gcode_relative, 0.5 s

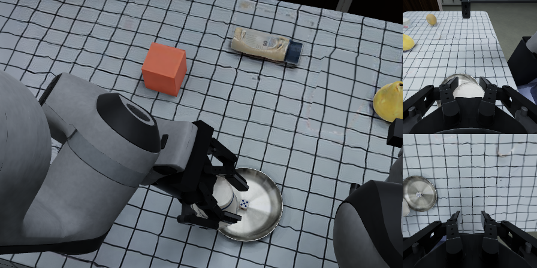R 359 -222 172, 0 0 -100, -2 -100 0, 40. L 354 -15 117, 0 -76 -65, -100 1 -1, 44. Camera 124 -24 844, 41 11 -91, 27 -96 0

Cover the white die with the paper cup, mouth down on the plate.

T1 G91 G1 X0.0 Y0.0 Z0.0 A0.0 B0.0 C0.0 S39.6
T2 G91 G1 X10.9 Y-20.4 Z-4.4 A-0.1 B-0.1 C0.1 S43.9
